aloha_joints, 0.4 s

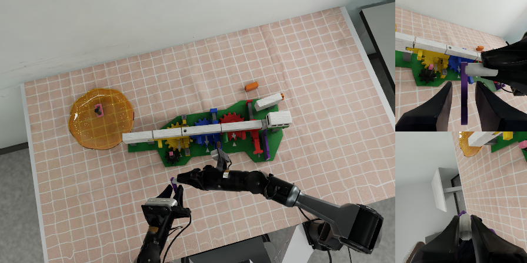R joints 48 93 -68 72 20 11, 277 108 253, 31 84 -44, -19 -40 -90, 15. L joints -22 51 -27 -73 11 46, 255 140 223, 74 -52 -44, -32 -83 45, 30. Camera 167 97 1180, 25 -7 -97, -27 -96 0
[-0.391, 0.886, -0.466, -1.269, 0.186, 0.799, 0.29, 0.840, 1.629, -1.180, 1.263, 0.350, 0.184, 0.15]

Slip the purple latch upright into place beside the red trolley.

[-0.389, 0.894, -0.471, -1.260, 0.204, 0.796, 0.00, 0.841, 1.628, -1.180, 1.263, 0.348, 0.184, 0.00]
